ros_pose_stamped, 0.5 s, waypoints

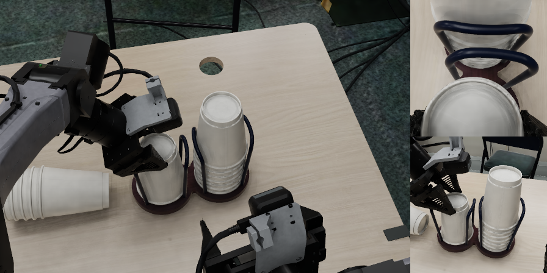R 156 -13 255, 95 16 -28, 17 -99 1, 94. L 357 73 123, 3 -60 -80, -100 -4 -1, 62. Camera -94 82 819, 55 -11 -83, -19 -98 0
right_pose: {position: {x: 0.1558, y: -0.0133, z: 0.2546}, orientation: {x: -0.798, y: -0.071, z: -0.597, w: 0.046}}
right_gripper: {position: 0.0938}
left_pose: {position: {x: 0.3568, y: 0.0730, z: 0.1225}, orientation: {x: 0.683, y: -0.657, z: 0.231, w: 0.218}}
left_gripper: {position: 0.0621}

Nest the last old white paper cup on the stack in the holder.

right_pose: {position: {x: 0.1556, y: -0.0131, z: 0.2549}, orientation: {x: -0.798, y: -0.071, z: -0.597, w: 0.046}}
right_gripper: {position: 0.0940}
left_pose: {position: {x: 0.3462, y: 0.0777, z: 0.3142}, orientation: {x: 0.756, y: -0.572, z: 0.263, w: 0.182}}
left_gripper: {position: 0.0598}
